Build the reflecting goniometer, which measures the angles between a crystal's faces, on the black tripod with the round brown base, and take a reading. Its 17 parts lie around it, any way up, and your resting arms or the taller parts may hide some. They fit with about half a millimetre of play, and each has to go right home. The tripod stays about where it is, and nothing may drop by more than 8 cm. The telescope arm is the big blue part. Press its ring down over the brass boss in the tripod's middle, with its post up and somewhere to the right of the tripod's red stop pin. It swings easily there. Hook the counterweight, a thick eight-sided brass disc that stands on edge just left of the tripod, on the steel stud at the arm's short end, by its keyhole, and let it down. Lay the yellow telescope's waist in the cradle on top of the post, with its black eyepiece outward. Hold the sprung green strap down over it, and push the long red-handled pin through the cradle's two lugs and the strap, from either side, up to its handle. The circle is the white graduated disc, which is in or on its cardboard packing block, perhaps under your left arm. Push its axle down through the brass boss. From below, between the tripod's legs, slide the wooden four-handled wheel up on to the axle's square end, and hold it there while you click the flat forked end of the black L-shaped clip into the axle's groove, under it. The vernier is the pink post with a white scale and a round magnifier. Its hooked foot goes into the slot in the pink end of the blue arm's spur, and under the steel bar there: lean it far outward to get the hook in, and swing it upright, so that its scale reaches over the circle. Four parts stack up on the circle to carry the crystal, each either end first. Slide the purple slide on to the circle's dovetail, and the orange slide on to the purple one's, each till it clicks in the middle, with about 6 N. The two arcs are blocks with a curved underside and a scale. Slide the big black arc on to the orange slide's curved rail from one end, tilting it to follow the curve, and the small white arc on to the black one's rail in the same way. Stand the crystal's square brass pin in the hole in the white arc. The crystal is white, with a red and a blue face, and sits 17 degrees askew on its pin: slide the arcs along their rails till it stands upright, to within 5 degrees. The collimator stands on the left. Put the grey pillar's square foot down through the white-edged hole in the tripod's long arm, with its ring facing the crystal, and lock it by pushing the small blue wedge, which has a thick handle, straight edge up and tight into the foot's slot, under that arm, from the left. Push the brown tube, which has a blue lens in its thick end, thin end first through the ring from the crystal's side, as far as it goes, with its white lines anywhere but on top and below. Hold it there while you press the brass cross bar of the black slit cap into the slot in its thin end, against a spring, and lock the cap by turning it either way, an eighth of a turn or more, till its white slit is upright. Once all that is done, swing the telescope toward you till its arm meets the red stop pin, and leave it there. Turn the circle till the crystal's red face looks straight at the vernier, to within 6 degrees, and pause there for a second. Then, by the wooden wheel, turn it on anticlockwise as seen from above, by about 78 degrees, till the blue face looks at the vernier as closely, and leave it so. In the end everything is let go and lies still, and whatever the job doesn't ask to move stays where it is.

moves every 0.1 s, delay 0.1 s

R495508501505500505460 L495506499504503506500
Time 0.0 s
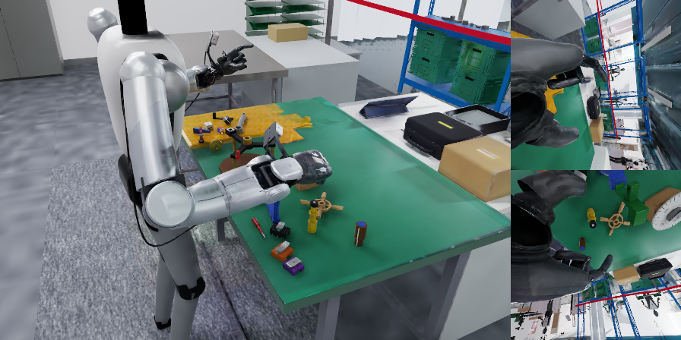C530 R536639491510580560589467530104e456622426 L495605660584473452468547418096e399629628

R490515501511500509460 L489511498509505512500
R488521501513501511460 L485514498512506515500
R488521501513501512480 L486514497511506515500
R488521502512501512492 L486514497511506515500
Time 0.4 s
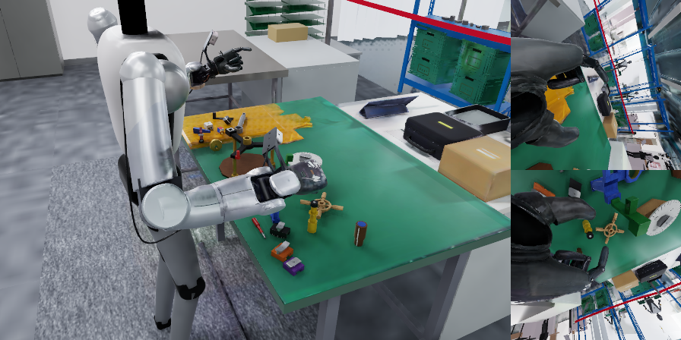C530 R532644492501571571593473525045e453624428 L491609659583492444455550426096e392628633

R487521502512501512500 L486514497511506515500
R487521502513500512500 L486514497511506515500
R487521502513500512500 L486514497511506514500
R488521502513501511500 L486514497512506514500
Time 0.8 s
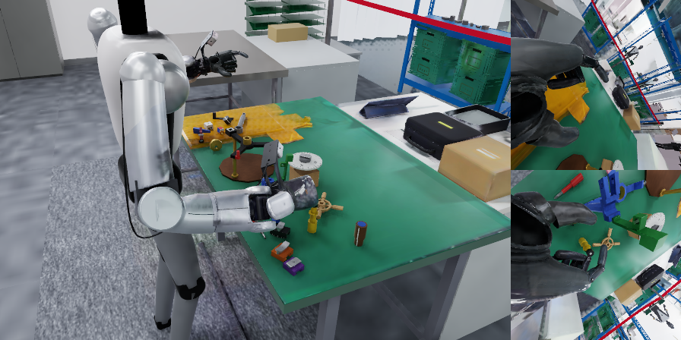C530 R527652492491556582597485521039e450627432 L486615658577518438439550438096e384625640

R488520503513501511500 L486514498512506515500
R488520503512500512500 L486514498511506515500
R488520503512500512500 L486514497511506515500
R493512502507501507500 L486514497511507515500
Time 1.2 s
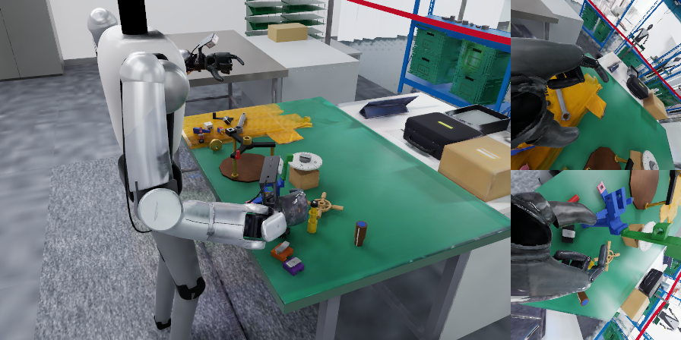C530 R522660493484538591598497519039e449629436 L481621657565543437424544452096e378620646

R498505501503501502500 L486513497511507515500
L486512498511506515500
L487512497511506514500
L487513498511506514500
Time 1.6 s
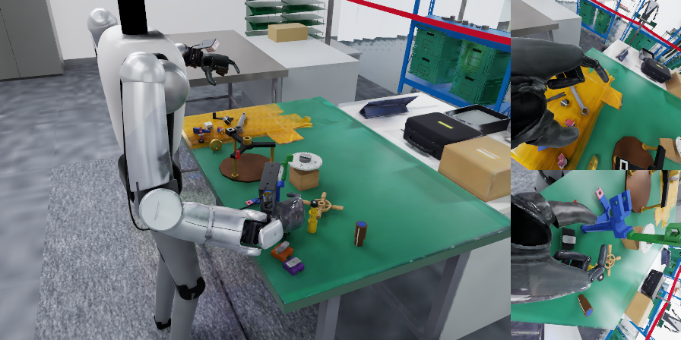C530 R521662493483533593598499518039e449630437 L475626656548564440412532465096e374615652

L487513498511506514500
L487512498512506514500
L487512497512507515500
L487512497511507515500
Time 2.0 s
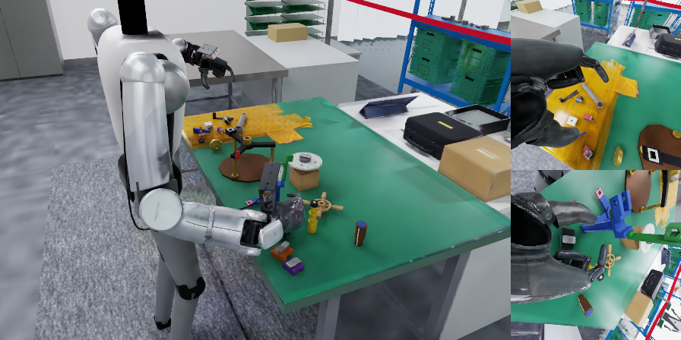C530 R521662493483533593598499518039e449630437 L469632655527581448404518477096e373610656

L488511498511506514500
L493506499507503508500
L494505499506503507500
L492508498507504509500
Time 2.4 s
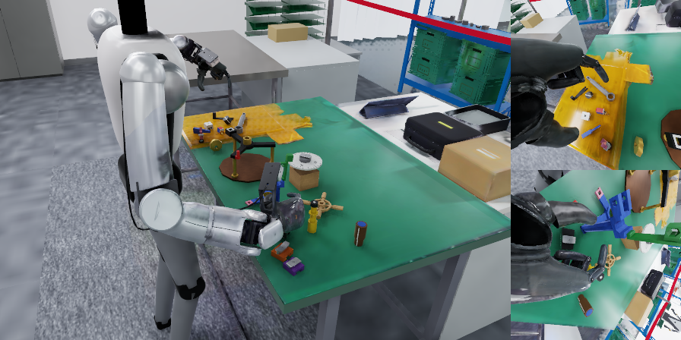C530 R521662493483533593598499518039e449630437 L465636654510590458401504485096e375607659

L492507498507504508500
L496503500504502504500
L496503500503502504500
L496504500503502505500
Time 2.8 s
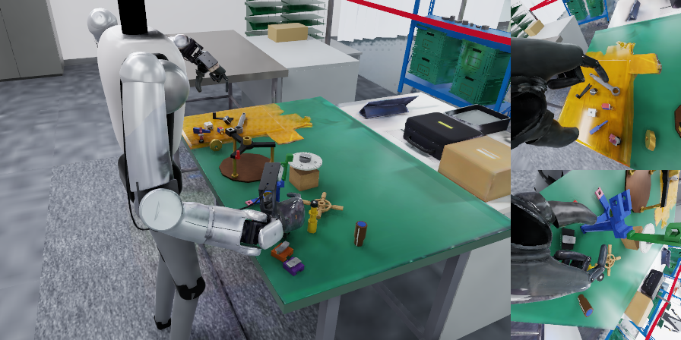C530 R521662493483533593598499518039e449630437 L463639653500593464401496490096e376606660

L496504500504502505500
L497503500504502504500
L497503499503502504500
L497503499503502504500
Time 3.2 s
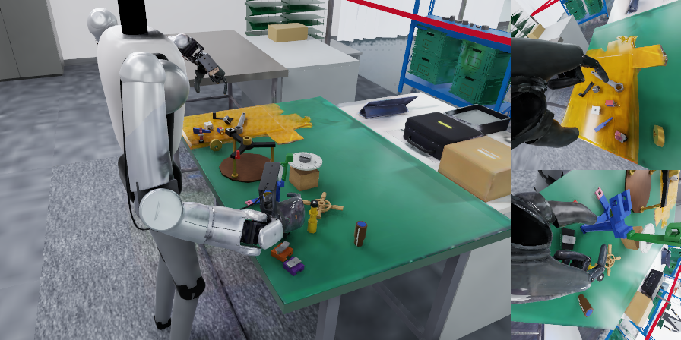C530 R521662493483533593598499518039e449630437 L461640653493595469401490492096e377606660

L497503498502502503500
L498502498
hold
hold
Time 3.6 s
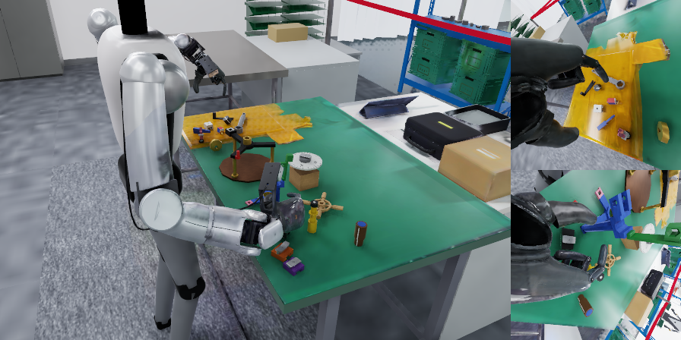C530 R521662493483533593598499518039e449630438 L460641653489595471401487493096e378605660

hold
R498502508499500500489
R497504513499500500489
R497502512
R498502509
R498502509
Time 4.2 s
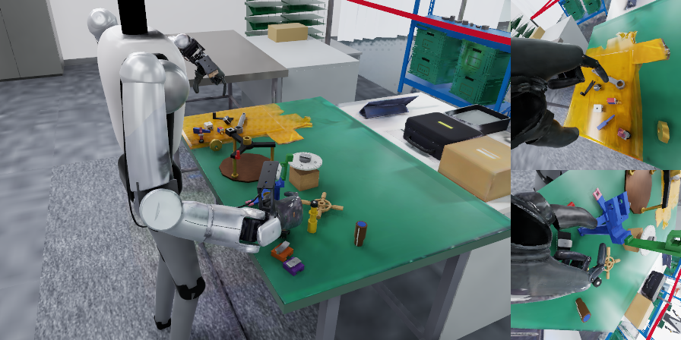C530 R520663497483534593598500518029e448631439 L460641653489595471401486494096e378605660

R498502509
R499502508
R499501506
R499501505
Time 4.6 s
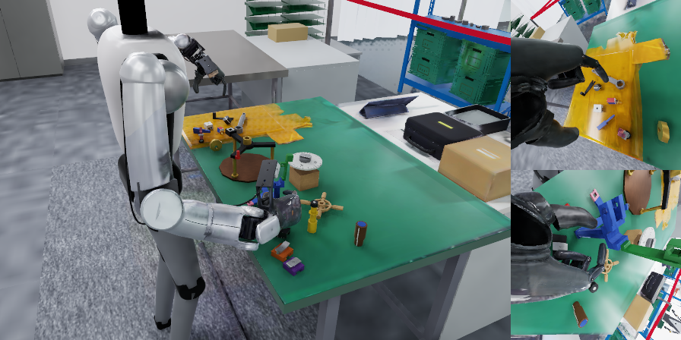C530 R519664500483533593598499518029e448632441 L460641653489595471401486494096e378605660

R499502505
R499501505499500501500
R499501504
R499500503
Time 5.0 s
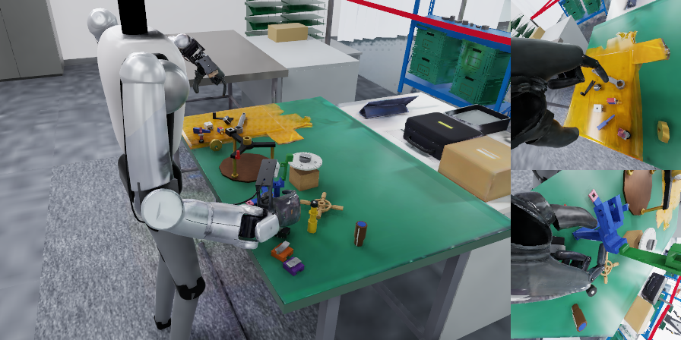C530 R519665502483534592598500518029e447632442 L460641653489595471401486494096e378605660

hold
hold
hold
hold
R500500500500500500473
